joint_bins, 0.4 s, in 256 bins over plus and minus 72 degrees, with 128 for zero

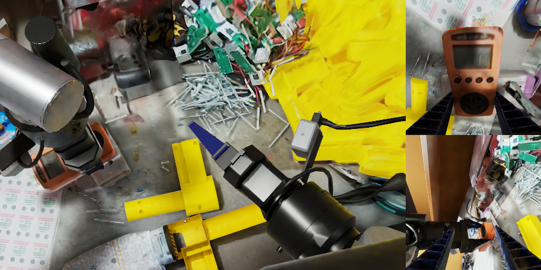R joints -3 -37 49 -131 36 35 41, 362 -10 169, 86 44 -23, -8 -34 -94, 67. L joints -59 45 -51 -83 67 85 -63, 418 172 52, 0 -1 -100, 95 30 0, 61. Camera 144 41 843, 31 -7 -95, -22 -98 0

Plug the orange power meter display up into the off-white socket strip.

128 128 128 128 128 128 128 167 128 128 128 128 128 128 128 202
